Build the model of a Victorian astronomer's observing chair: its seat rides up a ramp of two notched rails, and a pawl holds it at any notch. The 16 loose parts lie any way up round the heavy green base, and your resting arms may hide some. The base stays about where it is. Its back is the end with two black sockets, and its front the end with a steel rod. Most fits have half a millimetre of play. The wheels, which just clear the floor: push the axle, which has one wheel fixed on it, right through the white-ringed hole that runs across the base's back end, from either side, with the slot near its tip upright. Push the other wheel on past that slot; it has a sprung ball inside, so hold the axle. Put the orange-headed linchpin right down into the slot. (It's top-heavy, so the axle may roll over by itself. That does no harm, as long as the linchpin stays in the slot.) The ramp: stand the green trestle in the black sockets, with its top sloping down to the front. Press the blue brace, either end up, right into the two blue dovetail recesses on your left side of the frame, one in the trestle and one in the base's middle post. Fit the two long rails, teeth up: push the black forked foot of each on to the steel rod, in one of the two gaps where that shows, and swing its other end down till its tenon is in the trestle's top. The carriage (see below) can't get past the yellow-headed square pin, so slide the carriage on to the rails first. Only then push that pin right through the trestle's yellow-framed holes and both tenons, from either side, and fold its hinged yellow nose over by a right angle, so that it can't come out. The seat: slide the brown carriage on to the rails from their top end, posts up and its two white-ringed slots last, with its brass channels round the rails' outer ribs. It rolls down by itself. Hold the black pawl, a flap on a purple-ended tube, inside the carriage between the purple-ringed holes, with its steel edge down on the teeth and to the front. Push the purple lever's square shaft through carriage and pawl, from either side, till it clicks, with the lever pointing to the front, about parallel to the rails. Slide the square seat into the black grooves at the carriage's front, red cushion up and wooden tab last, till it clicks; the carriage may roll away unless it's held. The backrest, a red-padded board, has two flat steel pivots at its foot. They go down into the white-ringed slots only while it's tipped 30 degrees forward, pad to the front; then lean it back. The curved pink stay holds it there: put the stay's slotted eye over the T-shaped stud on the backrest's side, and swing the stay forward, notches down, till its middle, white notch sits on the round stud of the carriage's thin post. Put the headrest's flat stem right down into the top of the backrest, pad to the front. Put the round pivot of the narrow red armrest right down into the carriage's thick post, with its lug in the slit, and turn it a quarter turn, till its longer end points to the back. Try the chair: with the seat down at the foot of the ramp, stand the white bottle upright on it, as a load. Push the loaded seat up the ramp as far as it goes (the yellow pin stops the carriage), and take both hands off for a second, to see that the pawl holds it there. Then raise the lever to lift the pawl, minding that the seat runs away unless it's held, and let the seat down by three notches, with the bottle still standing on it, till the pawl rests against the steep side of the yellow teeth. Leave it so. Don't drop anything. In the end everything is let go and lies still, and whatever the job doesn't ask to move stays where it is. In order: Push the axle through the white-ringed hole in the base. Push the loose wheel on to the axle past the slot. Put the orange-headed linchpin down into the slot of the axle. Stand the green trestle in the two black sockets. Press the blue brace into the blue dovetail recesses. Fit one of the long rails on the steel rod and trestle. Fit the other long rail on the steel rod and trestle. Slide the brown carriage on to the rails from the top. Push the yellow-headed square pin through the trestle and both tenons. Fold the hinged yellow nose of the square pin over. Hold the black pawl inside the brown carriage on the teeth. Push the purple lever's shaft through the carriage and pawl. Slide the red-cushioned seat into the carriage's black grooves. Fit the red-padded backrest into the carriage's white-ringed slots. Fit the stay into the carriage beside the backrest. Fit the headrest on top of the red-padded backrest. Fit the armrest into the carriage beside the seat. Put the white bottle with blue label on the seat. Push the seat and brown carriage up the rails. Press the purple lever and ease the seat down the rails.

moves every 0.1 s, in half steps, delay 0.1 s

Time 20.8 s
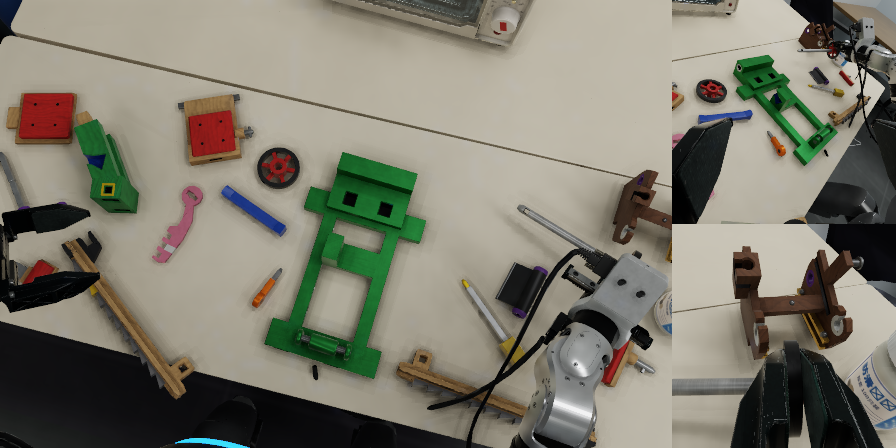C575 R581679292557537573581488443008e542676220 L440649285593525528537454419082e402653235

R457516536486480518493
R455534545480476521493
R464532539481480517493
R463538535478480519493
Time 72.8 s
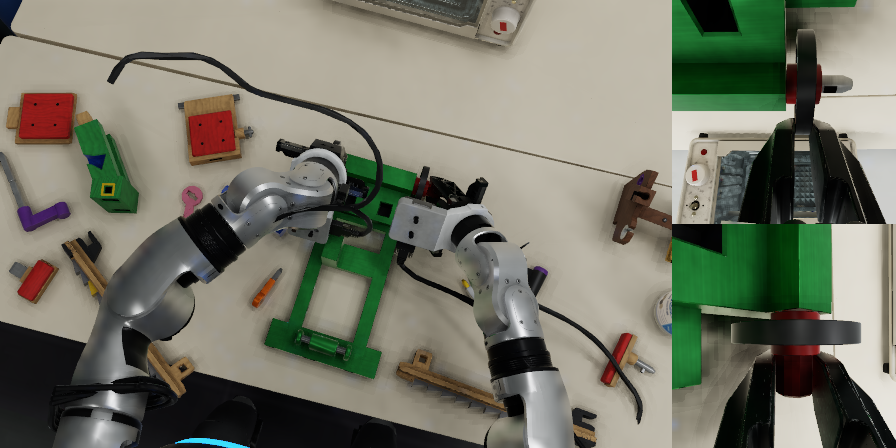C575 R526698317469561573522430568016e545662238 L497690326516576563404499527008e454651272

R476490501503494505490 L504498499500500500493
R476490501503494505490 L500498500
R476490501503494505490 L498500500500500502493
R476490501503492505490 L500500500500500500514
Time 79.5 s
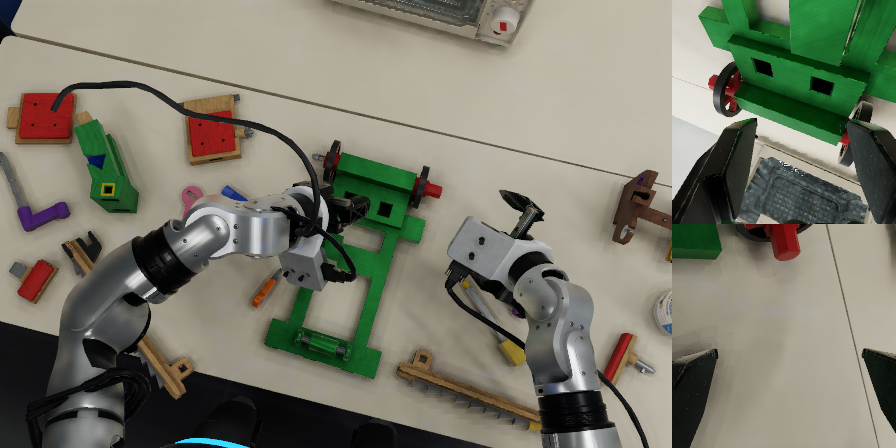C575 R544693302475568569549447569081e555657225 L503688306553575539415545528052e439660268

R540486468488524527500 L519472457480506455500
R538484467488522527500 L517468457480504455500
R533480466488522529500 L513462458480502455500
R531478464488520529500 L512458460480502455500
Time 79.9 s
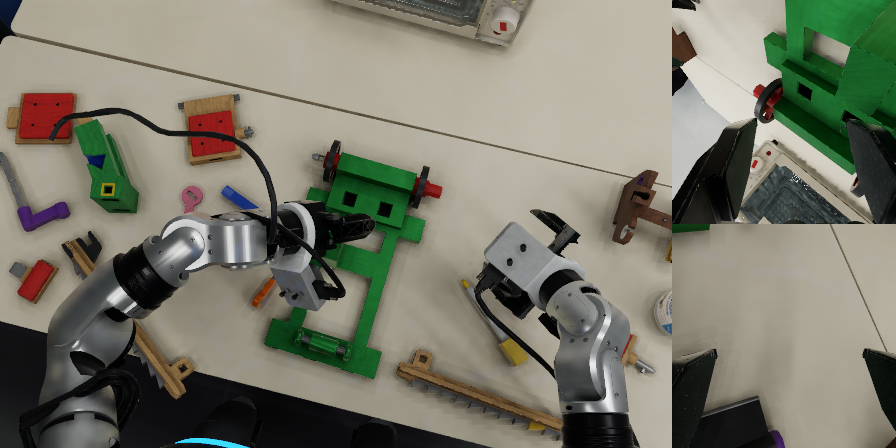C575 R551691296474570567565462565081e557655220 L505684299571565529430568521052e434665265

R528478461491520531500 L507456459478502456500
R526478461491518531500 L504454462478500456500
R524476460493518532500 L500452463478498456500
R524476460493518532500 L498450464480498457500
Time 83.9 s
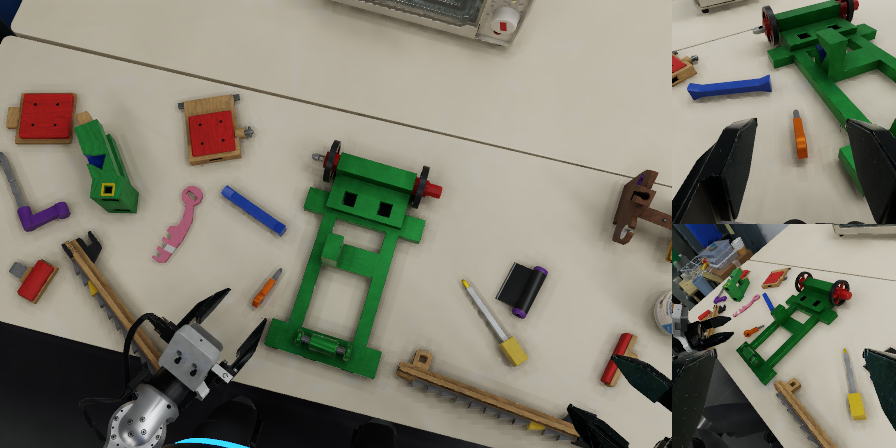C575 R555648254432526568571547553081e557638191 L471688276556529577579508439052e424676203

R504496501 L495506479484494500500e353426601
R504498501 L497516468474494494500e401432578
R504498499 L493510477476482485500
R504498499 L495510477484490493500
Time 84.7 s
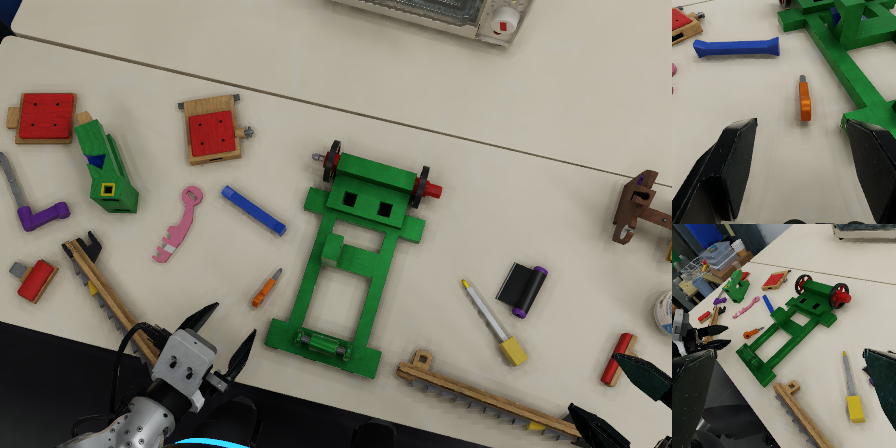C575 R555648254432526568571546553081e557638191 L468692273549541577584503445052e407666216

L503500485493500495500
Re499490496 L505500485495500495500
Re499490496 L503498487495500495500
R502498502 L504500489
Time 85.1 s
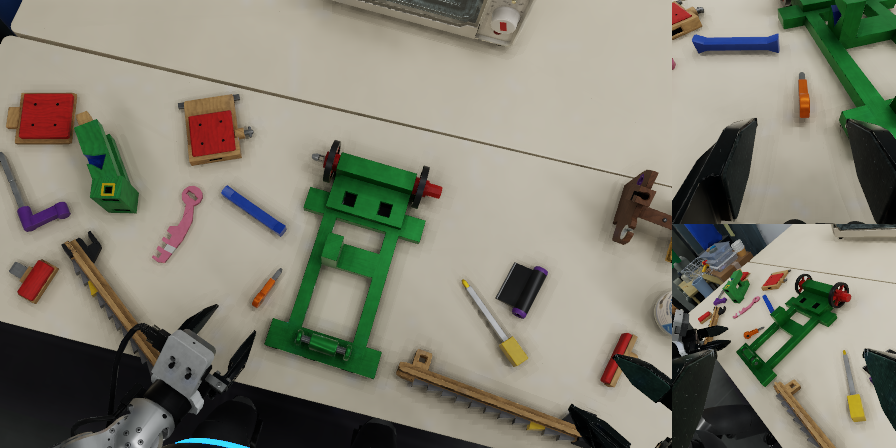C575 R555649254432526569571547552081e557638190 L468692272549541577584502446052e406665217

R503494503 L504500489
R502498502 L502500489
L502498489
L504498489
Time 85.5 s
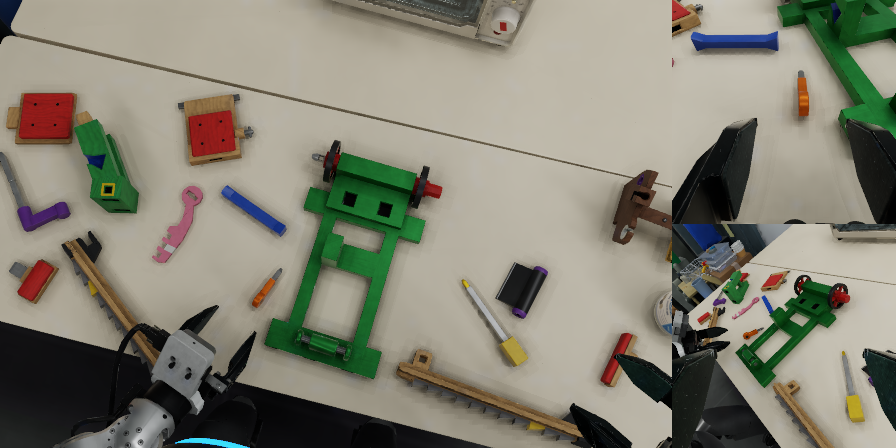C575 R555648254432526569571547553081e557637190 L468692272549542577584501446052e406665217

L504498489
L504498489
L504498489
L504498489
L504498489
L504498489
L504498489
L504498489
L504498489
L504496491
L506494492
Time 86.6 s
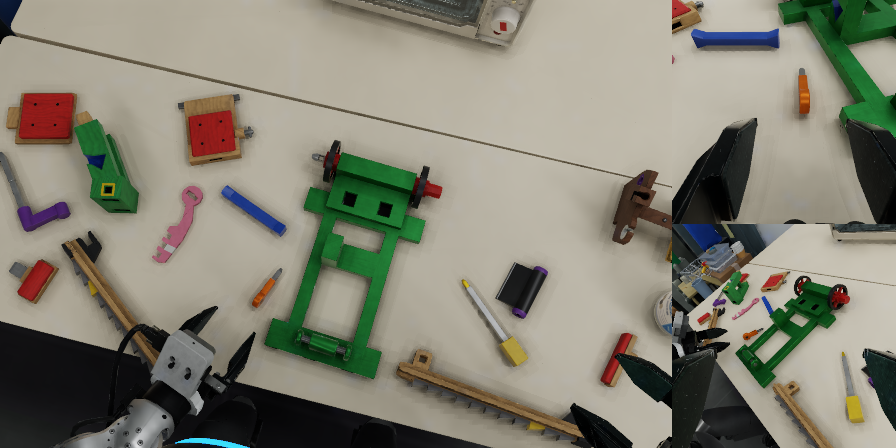C575 R555648254432525569571547553081e557637190 L468693272549543576584501446052e406665217

L507492494
L507492494
L505492495
L505492495
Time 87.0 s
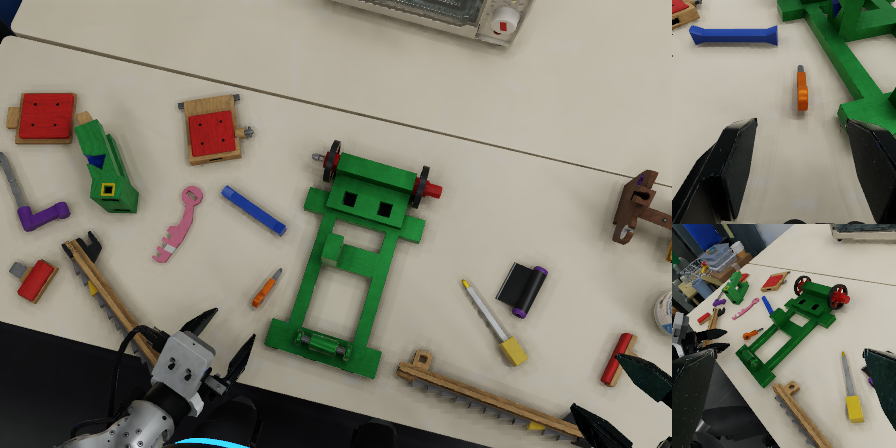C575 R555648254432525569571547553081e557637190 L468693271549543576584500446052e406666217

L505492497
L505490497
L505492497
L514502509502500498479
L523510519500500498479
L522524524498498500489
L509532512493498506500
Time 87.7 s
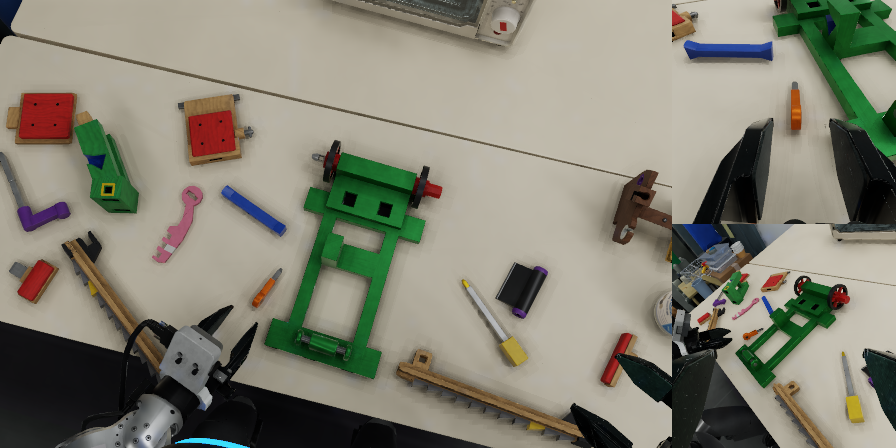C575 R555648254432525569571547553081e557637190 L471693274550540577584499446032e408669219

L504530509495498505500
L505524511
L505522513e506508519
L505520511e504506520
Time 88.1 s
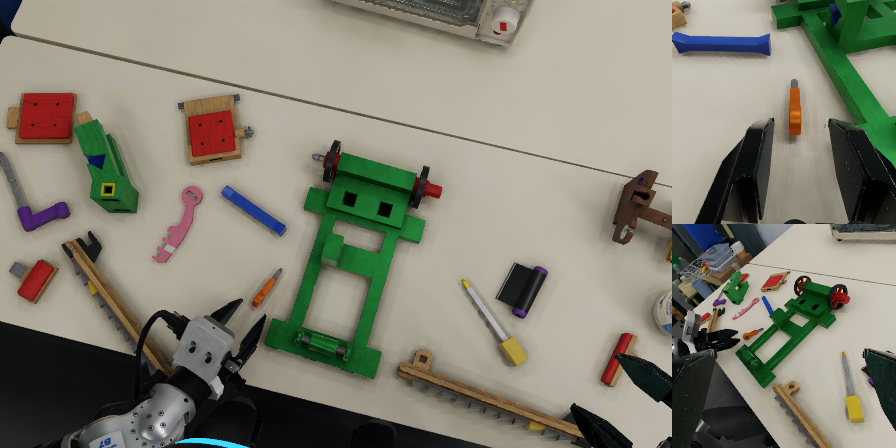C575 R555648254432525569571547553081e557637190 L473696277549541577584500446032e411673221

L502518508
L502516508
L503514512
L502514510
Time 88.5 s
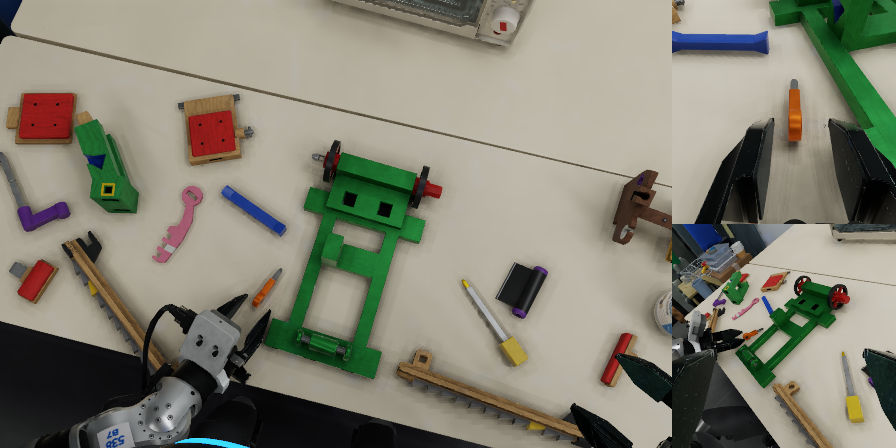C575 R555648254432525569571547553081e557637190 L474697278549541577584500446032e411674223

L501512506
L498510502
L498508500
L498508500
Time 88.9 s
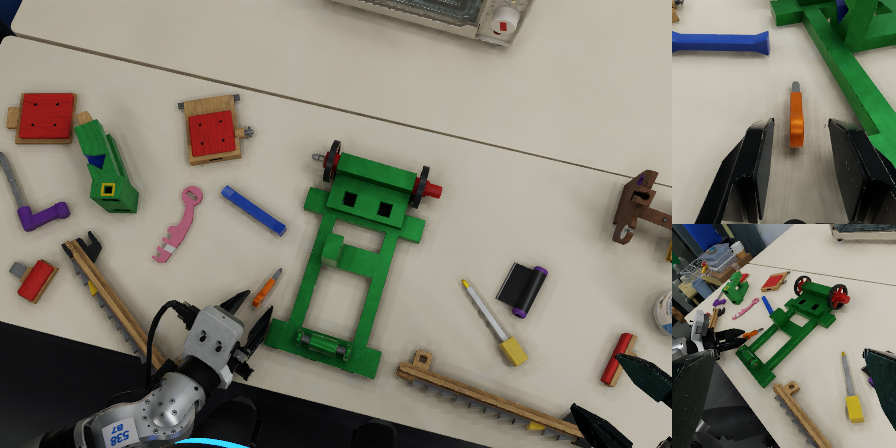C575 R555648254432525569571547553081e557637190 L474698279549542577585500447032e412675224

L498506500
L498506500
L498506500
L498506500
L498506500
L498506500
L498506502
L498504502
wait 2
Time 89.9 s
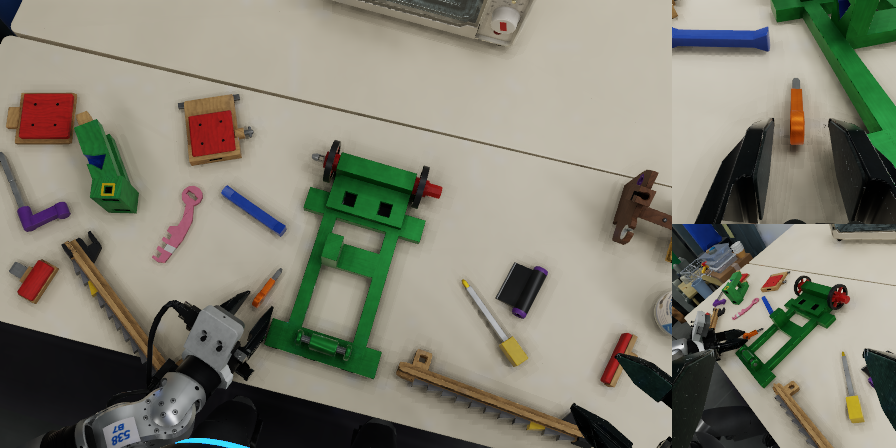C575 R555648254432525569571547553081e557637190 L474699279548542577585500447032e412675224

hold
L497504503
L497506505
L497504505
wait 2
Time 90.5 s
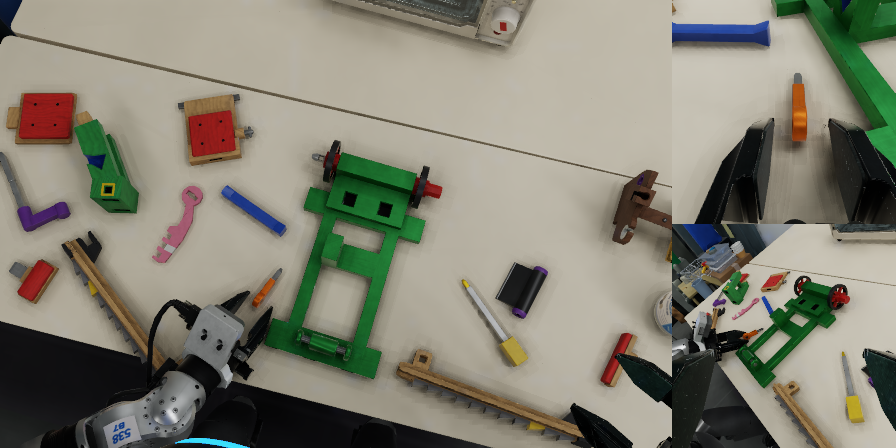C575 R555648254432525569571547553081e557637190 L474700279548543576584500446032e412675224

hold
hold
L500498500500500500468
L500500500500500500468
L500490500500500500483
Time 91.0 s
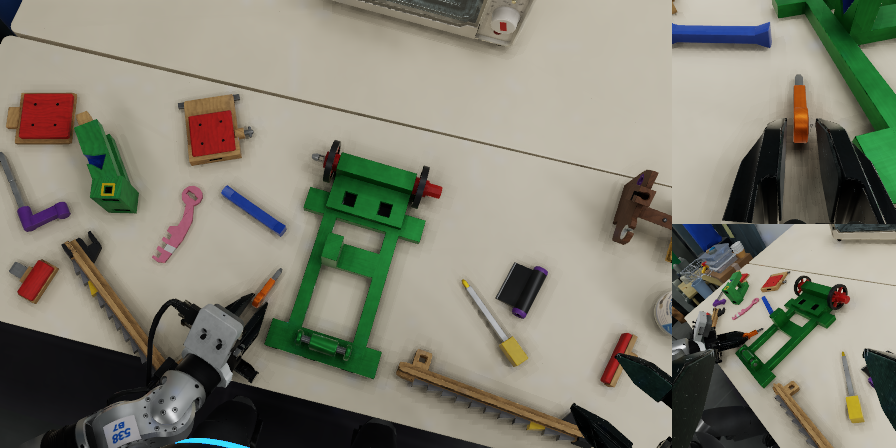C575 R555648254432525569571547553081e557637190 L474700279548543576585500447007e412674224

L500480500500500500493
L502460498500500500493
L502446498500500500493
L502460498
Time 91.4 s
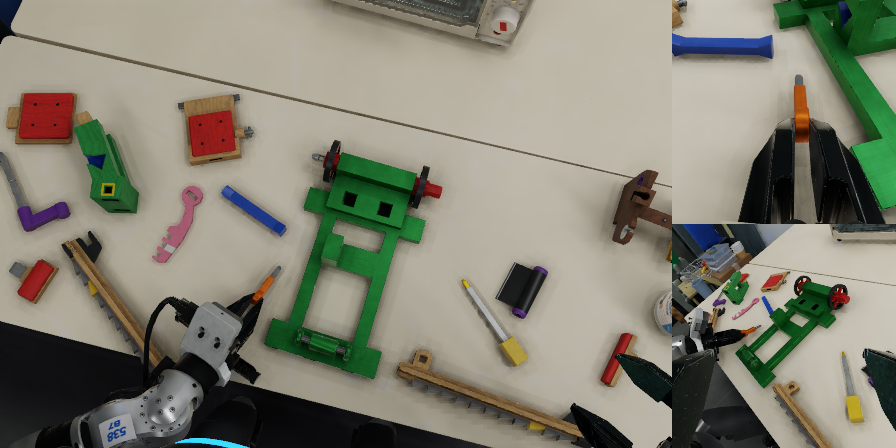C575 R555648254432525569571547553081e557637190 L474694280548543577585500447007e412674226

L501480496
L500496498
hold
hold
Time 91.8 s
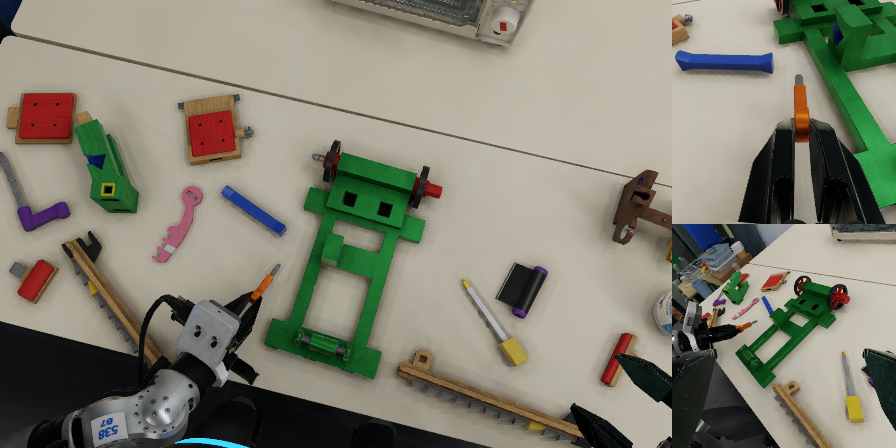C575 R555648254432525569571547553081e557637190 L474692279548543576585500447007e411673227

hold
R505514503500502498500 L504486516508502500493
R508526506497502497500 L505476532518504498493
R512536510497504495500 L506470544522504499493
R514540509495504495500 L503470549525504501493
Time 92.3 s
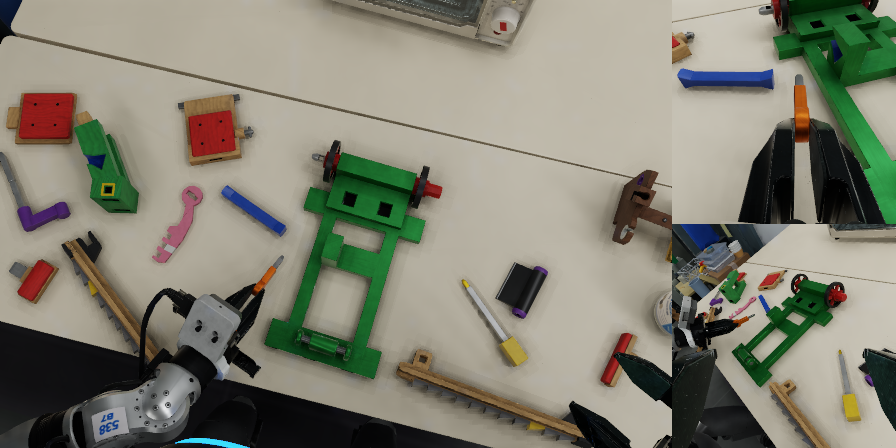C575 R556651255433526570572546551081e557638191 L475689283550537578583503445008e412674230

R512556516492502492460 L505460556531504499493
R511572522490502490460 L506454562537506500493
R507562521490500490465 L504460552531504501493
R501564524488498490484 L503456549531504503493
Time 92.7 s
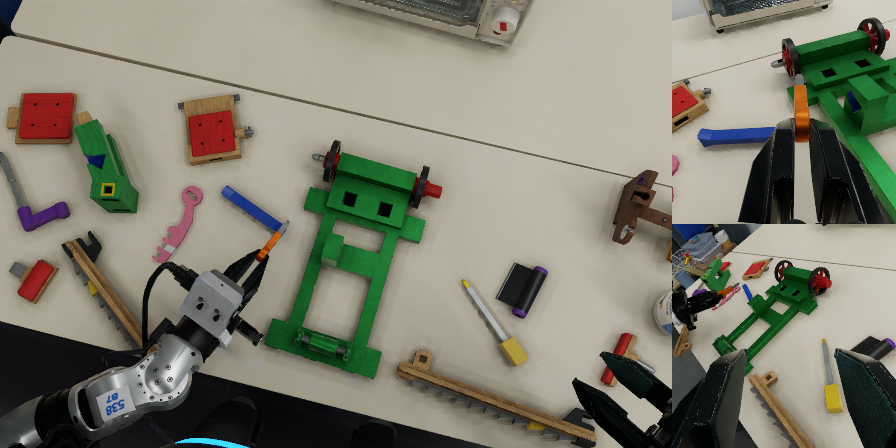C575 R558661259435531570575545549038e558640194 L477681293554522581581512443008e413673235

R495570532485496489494 L505448550534506505493
R494562526487496489500 L504454544530504504493
R488564527485492487500 L502452545530504506493
R481564535484488483500 L504444546534506507493
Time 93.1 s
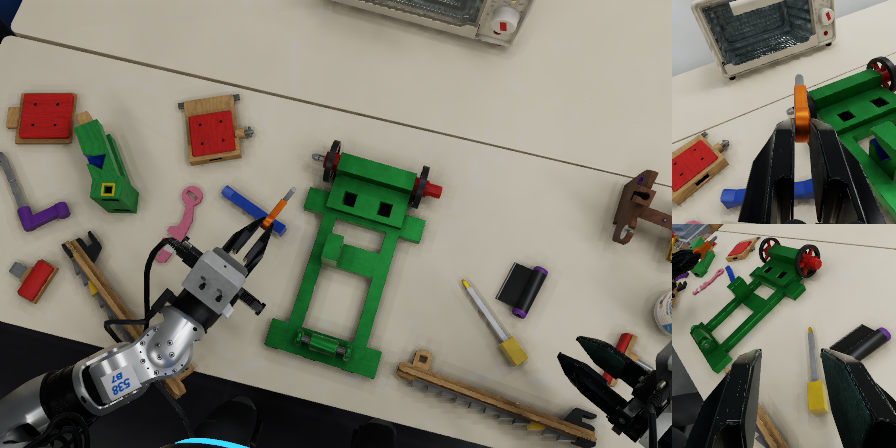C575 R557670264435539566576543549032e560643200 L479674299557510581578523442008e414673240

R482556531487490487500 L503448540532506505493
R479560527484488483500 L503446538532506507493
R474556539485486479500 L503436540537506508493
R480540531490488482500 L501448533530504507493
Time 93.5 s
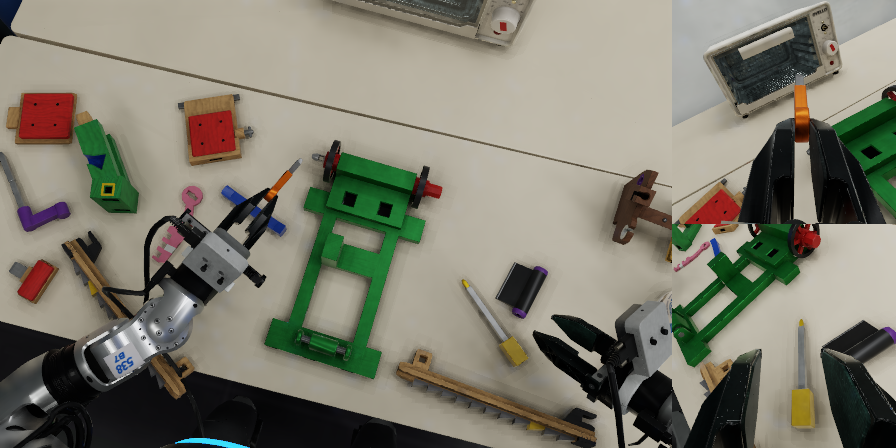C575 R552678273434547558575538554032e560646207 L481664306562496578574537443008e415671244

R481540527489488480500 L499446531531504509493
R477534534492484475500 L502436534538506512493
R469526546493480471500 L504418538544506515493
R475526543493480469500 L504420536545506517493
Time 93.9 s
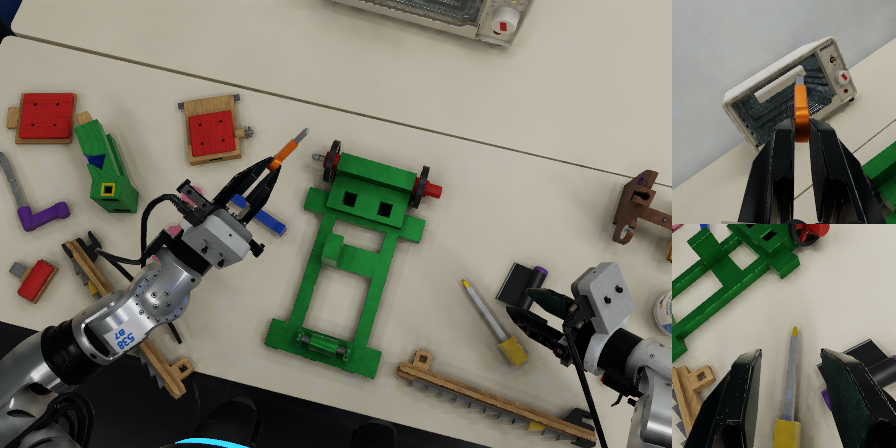C575 R547684280435557550574531560032e559649216 L482654311566485573568552449008e416668250

R476522540494482466500 L501424533543504519493
R478518540496482466500 L501426531542504521493
R480514539498484466500 L500428527540502524493
R481510541503482467500 L500428527541502526493
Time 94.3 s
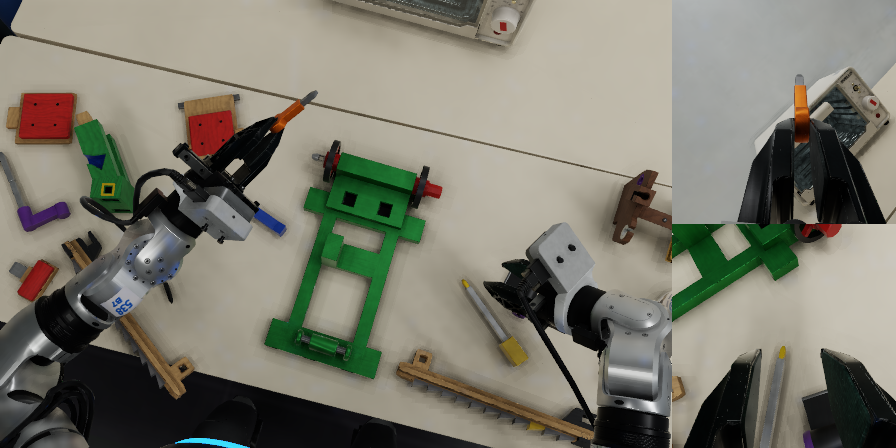C575 R541686287440569542570520568032e557650225 L484641315572476565558571461008e418663256

R486512540503484467500 L496430526539500526493
R487512542505484466500 L493430524537498529493
R487512542507484466500 L489432523535496529493
R487512542509484465500 L489432525535494529493
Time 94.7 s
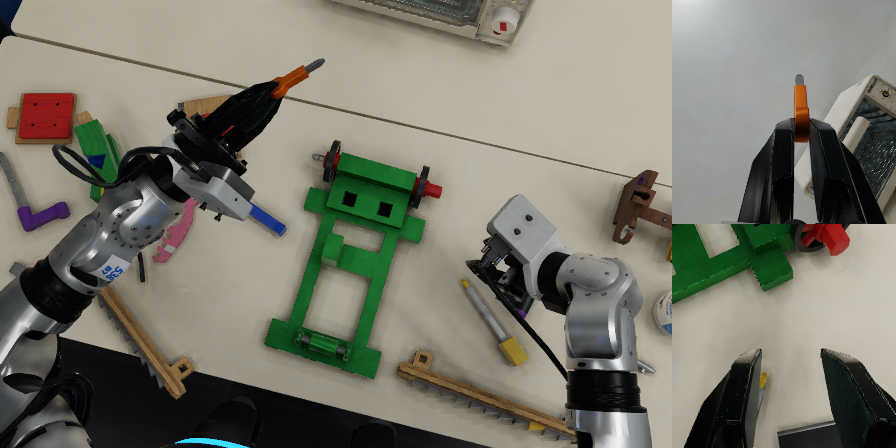C575 R538689294449578537565506575032e554650233 L485630318578476558544587478008e419656260

R486510540509484465500 L483434526533490529493
R486508540509482465500 L479436525532488532493
R486506540509482467500 L486456522526490535493
R488502540511480467500 L498474519522494536493
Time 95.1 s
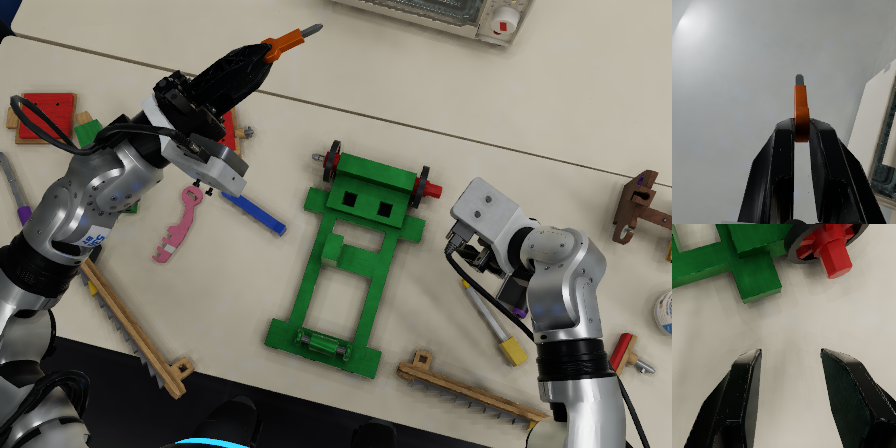C575 R534693300460584536557493582032e550650239 L484620322580481556526597497008e421649264

R488498538511480467500 L520510508513500538493
R486496538513480466500 L535536500505506540493
R492492526509486477500 L528530498502506526493
R492490526509486477500 L526530498502506526493
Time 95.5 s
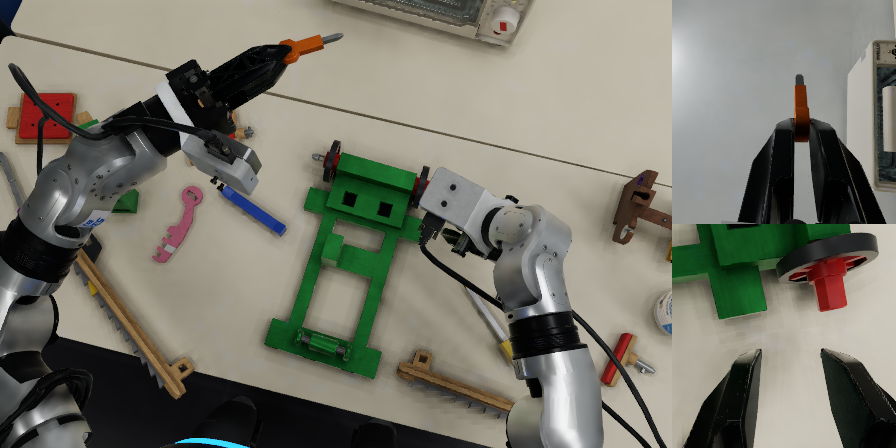C575 R531695305470588535546481587032e546650244 L489626321585498552502600501008e423646266

R489486531511484475500 L532538495503508530493
R482484539513480468500 L537548492504510538493
R486484538515480468500 L533554491505508540493
R490484529511484475500 L527554492505508540493
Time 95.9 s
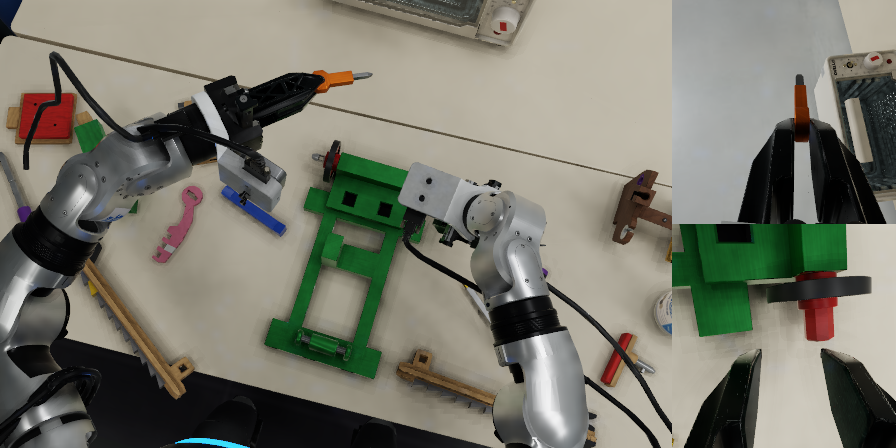C575 R529695309479590537534471589032e543649247 L496636319587517546480598502008e426645268

R493484522509488484500 L525552492505508540493
R493484516506492490500 L521548493507508541493
R499484513506496492500 L518550496507506541493
R498482511505498495500 L512548497507506541493
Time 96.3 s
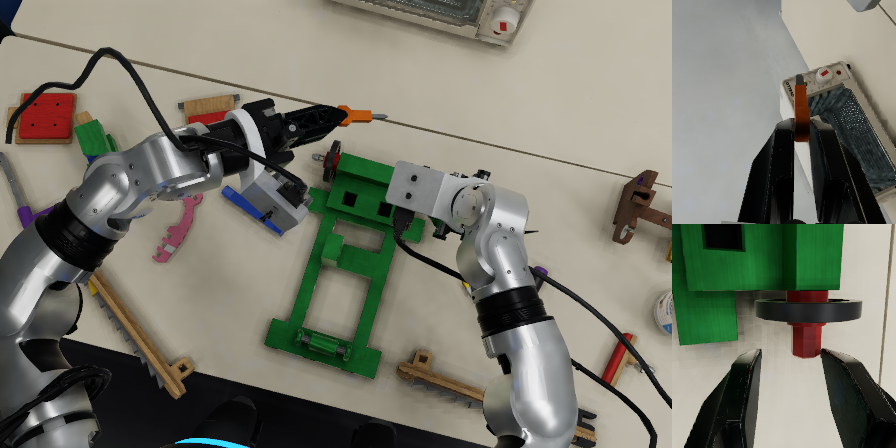C575 R528695311482591538529468590032e541649248 L501648316582539541455589506008e429644269

R496482511505498495500 L508546498509506541493
R496482511505496495500 L502544500509506541493
R496482511505496495500 L498542502511504541493
R496482511505496497500 L493538504511504541493
